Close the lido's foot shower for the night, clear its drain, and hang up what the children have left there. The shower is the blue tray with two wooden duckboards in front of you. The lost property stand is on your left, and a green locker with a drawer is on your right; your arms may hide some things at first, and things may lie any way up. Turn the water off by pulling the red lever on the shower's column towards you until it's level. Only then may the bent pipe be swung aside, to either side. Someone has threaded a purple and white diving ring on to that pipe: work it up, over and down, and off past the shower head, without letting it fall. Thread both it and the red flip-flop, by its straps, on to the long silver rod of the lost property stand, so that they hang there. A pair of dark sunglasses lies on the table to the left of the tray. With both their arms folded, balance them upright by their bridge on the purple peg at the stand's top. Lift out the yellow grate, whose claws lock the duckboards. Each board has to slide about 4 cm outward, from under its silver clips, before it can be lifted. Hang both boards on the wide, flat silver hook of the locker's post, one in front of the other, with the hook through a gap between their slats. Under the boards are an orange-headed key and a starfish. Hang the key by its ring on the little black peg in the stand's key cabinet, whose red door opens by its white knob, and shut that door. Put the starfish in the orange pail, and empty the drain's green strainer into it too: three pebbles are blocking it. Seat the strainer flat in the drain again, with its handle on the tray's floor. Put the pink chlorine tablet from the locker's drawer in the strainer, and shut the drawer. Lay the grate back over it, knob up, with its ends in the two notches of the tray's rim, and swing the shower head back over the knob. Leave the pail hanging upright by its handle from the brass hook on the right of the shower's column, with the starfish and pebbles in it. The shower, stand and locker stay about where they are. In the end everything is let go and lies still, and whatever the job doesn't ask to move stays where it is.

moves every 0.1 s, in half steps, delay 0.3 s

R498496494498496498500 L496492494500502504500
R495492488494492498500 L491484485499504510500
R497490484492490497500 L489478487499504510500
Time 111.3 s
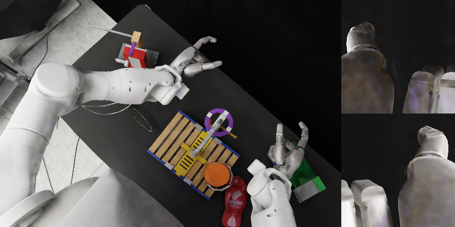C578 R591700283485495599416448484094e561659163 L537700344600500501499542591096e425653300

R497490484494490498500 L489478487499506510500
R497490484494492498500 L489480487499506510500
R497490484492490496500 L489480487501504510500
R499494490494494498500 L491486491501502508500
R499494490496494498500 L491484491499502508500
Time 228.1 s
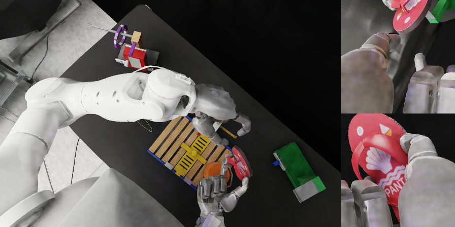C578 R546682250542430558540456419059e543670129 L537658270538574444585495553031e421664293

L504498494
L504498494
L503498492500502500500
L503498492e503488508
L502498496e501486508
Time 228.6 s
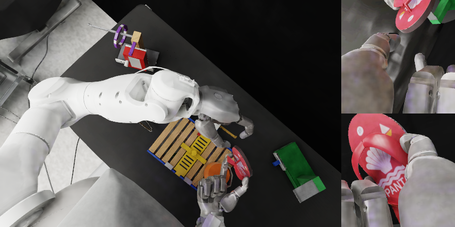C578 R546682250542430558540456419059e543670129 L538657268537574445586496551031e423663294

hold
hold
hold
hold
L506510494500502500500
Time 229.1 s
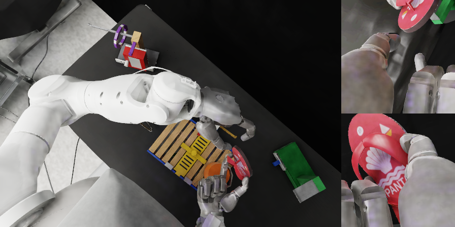C578 R546682250542430558540456419059e543670129 L539657267537574444586496551031e424662294

L511518489500506500500
L511518487500506500500
L511516489502504500500
L511516489500504498500
L509512491
L508512493
L508512493502502500500
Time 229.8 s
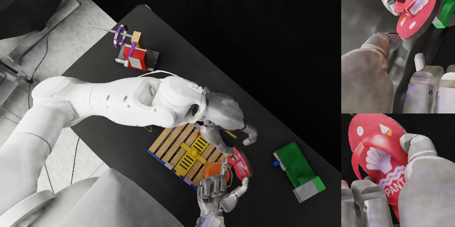C578 R546682250542430558540456419059e543670129 L542661264535574443588495547031e426663294

L508510493
L506508494
L506508494
L506508494
L504506494
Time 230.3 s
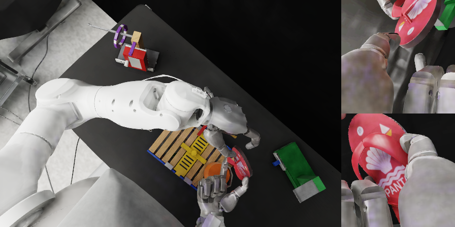C578 R546682250542430558540456419059e543670129 L544664263534575443589495546031e427664293

L504506496
L504506496
L504506496500502500500
L504504498
L502504498
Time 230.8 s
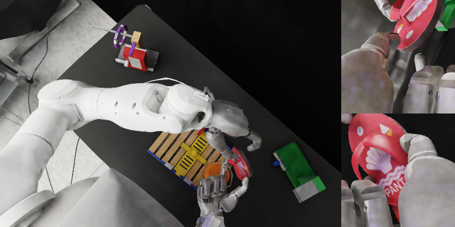C578 R546682250542430558540456419059e543670129 L545666261534575443589495546031e428665292

L502506496
L502506494
L502506494
L504506496
L504506496
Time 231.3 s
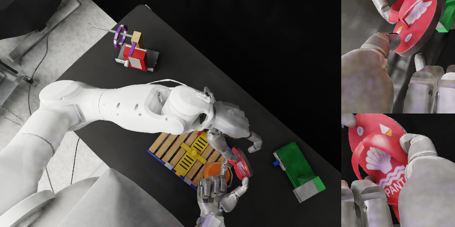C578 R546682250542430558540456419059e543670129 L546667261533575443589495545031e429665292

L502506494
L500504496
L500500500500500500467
L500500500500500500467
hold
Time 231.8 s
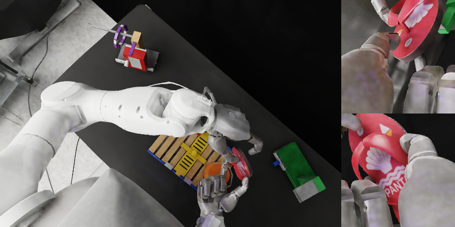C578 R546682250542430558540456419059e543670129 L546669259533575443589495545031e429666291

hold
hold
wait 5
R500500498500500500539
R500500498500500500539
R500500500500500500519
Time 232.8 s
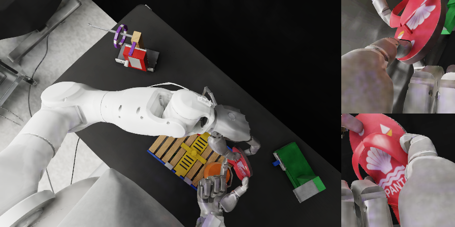C578 R546682250541430558540456419059e543670129 L546669259533575442589495545004e429666291

hold
hold
hold
hold
R496506494
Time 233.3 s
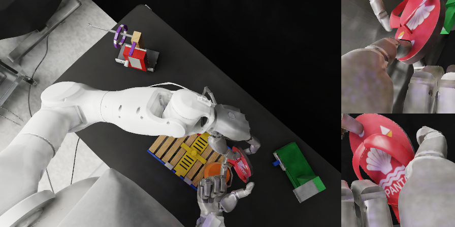C578 R546682250541430558540456419091e543669128 L546669259533575443589495545003e429666291

R493514488
R491516487
R491514487
R493512490
R495510492
R495508492
R495508492
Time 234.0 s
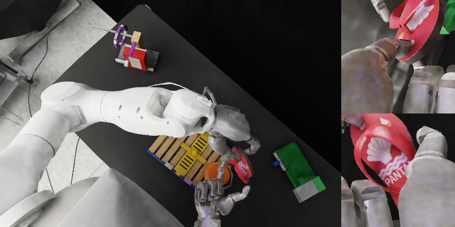C578 R544686247541430558540456419091e542669127 L546669259533575442589495545003e429666291

R495508492
R494508494
R496506494
R496504494
R496504496
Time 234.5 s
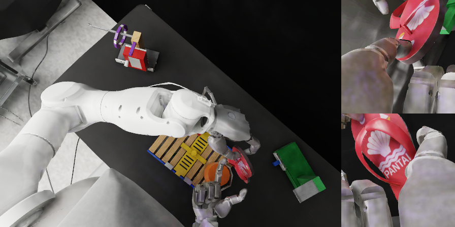C578 R543688245541430558540456419091e541670126 L546669259533575442589495545003e429666291

R496506496
R496506496
R496504496
R496504496
R496504494
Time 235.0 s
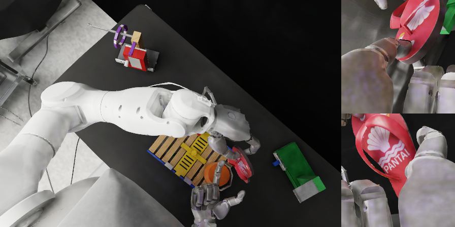C578 R542690243541430558540456419091e541670126 L546669259533575442589495545003e429666291

R496504494
R498504496
R498504496
R496504496
hold
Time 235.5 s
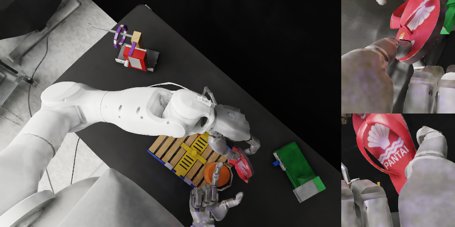C578 R541691242542430558540456419091e540670126 L546669259533575442589495545003e429666291

hold
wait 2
R509500491488492493500
R515500483477484487500
R513502487485490491500
R513502487485490491500
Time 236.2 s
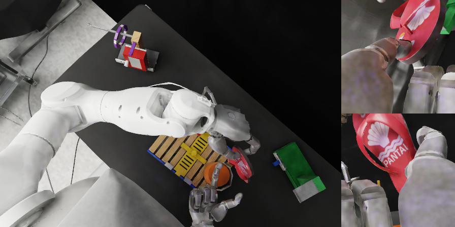C578 R541692241539432562541453422091e541667124 L546669259533575442589495545003e429666291

R515502481477484487500
R513502487485490489500
R511500489487490491495
R513502483479484487495
R513502485481488489486 L495494510
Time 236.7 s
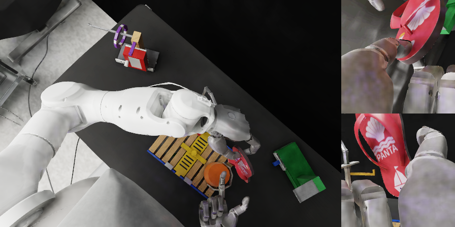C578 R544692237524440576543437436091e548654119 L546669259533575442589495545003e429666292

R509500491488492493488 L491488517
R504500492492492494500 L489484519
R506502492490494493500 L487486519
R504502492490494493500 L487486519
R504502494492494496492 L483494517500498502500
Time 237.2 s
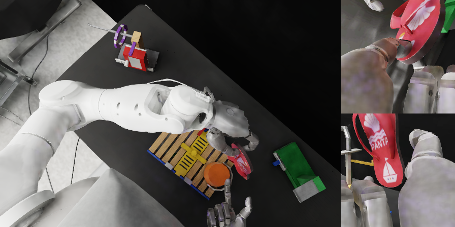C578 R547692234511449586543425450076e551644117 L545667263534575443589495545003e428665292

R502502496494494496492 L479500515500496504500
R502500496494494496488 L477504515498496504500
R502500494492494496491 L477504515498496502500
R502502494492496496500 L475504514500496504500
R504502496494496496500 L475504514
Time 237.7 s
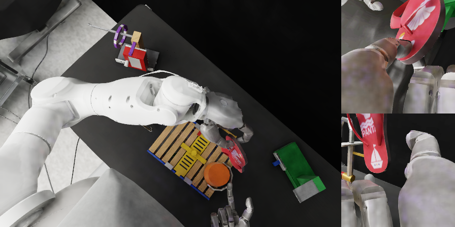C578 R547693232504455589542420458063e552640117 L540665267534575443588497547003e423663294

R502500496496496496500 L483504511500498502500
R502502496496496496492 L483504511500496504500
R502504496494496498492 L477506513500496504500
R502504496494496496488 L475508512500496504500
R502504496494496496491 L475506512498496504500
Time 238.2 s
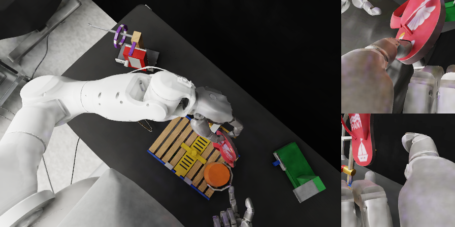C578 R548693231499460591540416464055e552636116 L535666271534576444586499550003e417662295

R502504496494494496500 L475506512498496504500e471484508
R502504496494494496500 L477508513500496504500e471482508
R502504496494496496500 L477506515500496504500
L483504509
R502506498496496498492 L483506509500496504500
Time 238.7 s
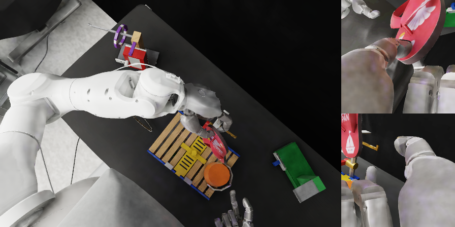C578 R549694230493465593539413470041e552634116 L528668274533577445584502554003e410660295

R502510498494494496492 L477506511
R502510498494496496495 L475506514500496504500
R502510496494496496500 L475506512500496504500
R502510496494494494500 L475508512500496504500
R504510496494494494500 L477506513498496504500
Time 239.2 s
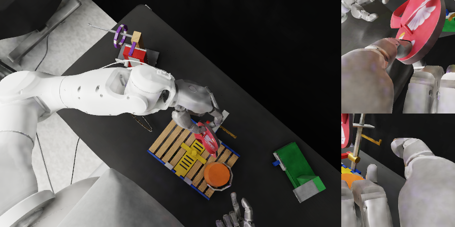C578 R549696229489469594537410475032e552633116 L523669278533578446582505557003e404658296

R504510498494496496500 L477506513498496504500
R502506498 L483506509e480480505
R502510498496496496500 L483506509500496502500e480478505
R502518498494494494500 L477502513500496504500
R502520498494494496500 L475506514500496504500
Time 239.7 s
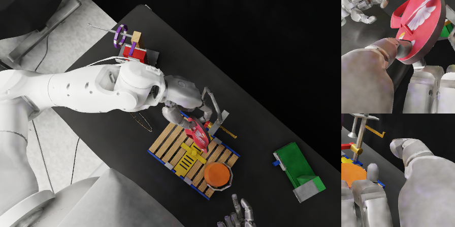C578 R550699228484474595534408481031e552633116 L517671281532578447580508559003e398655295

R504520498494494496500 L475508512500496504500
R504520498494496494500 L475506512500496504500
R502520500494496494500 L477506513500496504500
R504520500494494494500 L477506513500496504500
R502512498496496496500 L483504509
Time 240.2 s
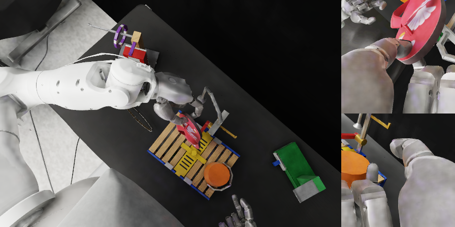C578 R551704228478480595529405487031e552635116 L511672285532580448577510563003e392650295

R502514498496496496500 L483504509498498502500
R504520498496494494500 L477506511498496504500
R502520500496496494500 L475506512500496504500
R502520500494496494500 L477506515500496504500
R502522498494494494500 L477506513
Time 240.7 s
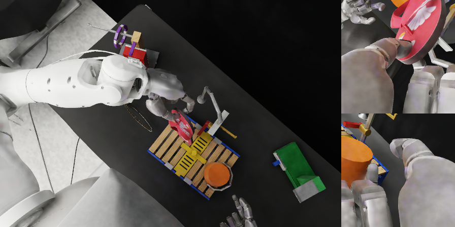C578 R552709227472485595524403492031e552638117 L505673288531580449575513565003e387646294

R502522498494494494500 L477506513500496504500e480470497
R502520500494496494500 L475506512500496504500e480470497
R502514500 L483502511
R502516500496496496500 L483506509500498504500
R502520500496494494500 L479504513500496504500
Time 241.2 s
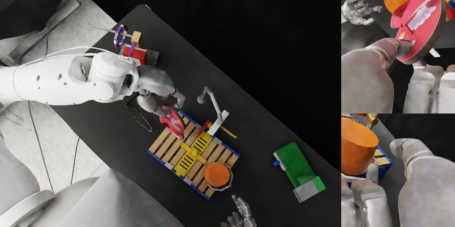C578 R552714227467492594518402498031e552641118 L499675292530581450572515568003e381640293

R502520500496496494500 L477504515500496504500
R502520498494496494500 L477506515500496504500
R502520498495496492500 L477506513498496504500
R502520500497494492500 L477506513498496504500
R504520500496494494500 L477506515
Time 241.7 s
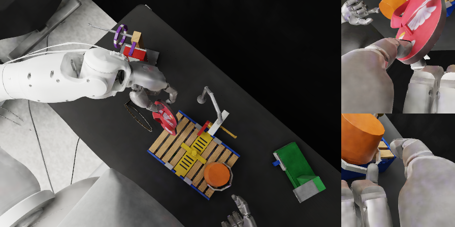C578 R553719227463497593513401502031e552644119 L494676295529582451569517570002e377635292

R502512500 L483504511500498502500
R500514500496498496500 L483504511500496502500
R502520500495496492500 L479504513500496504500
R502520500495496492500 L477506513
R502520500496496494500 L477506513500498504500
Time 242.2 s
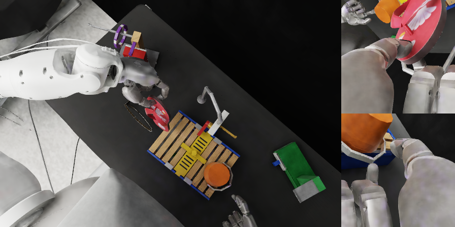C578 R554724227460503592507400506031e552647121 L489677299529583452566519572002e374630290

R502520500496494494500 L477506515500496504500
R502520500496494494500 L477506515500496504500
R502520500496496494500 L477506515
R500512500496498496500e507498508 L483504509500498502500
R500504500e508492506 L483504511500496502500
